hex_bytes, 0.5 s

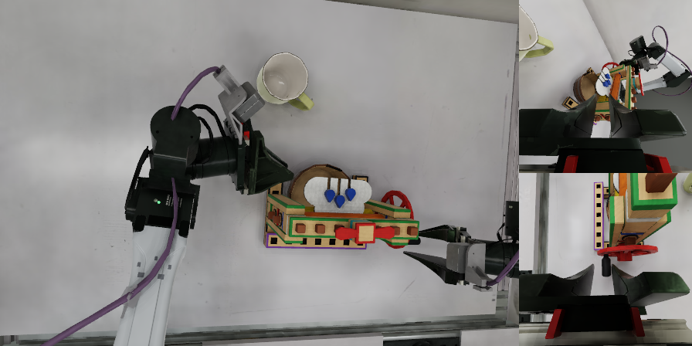R 402 589 -177, -81 58 1, 5 5 100, 36. L 127 529 -20, 98 16 12, 20 -84 -51, 22. Camera 702, 16 98 -6, 99 -16 0

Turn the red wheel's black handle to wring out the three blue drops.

8017FF8097FA7FC7F295E83D83B7EE8508068F2BC1
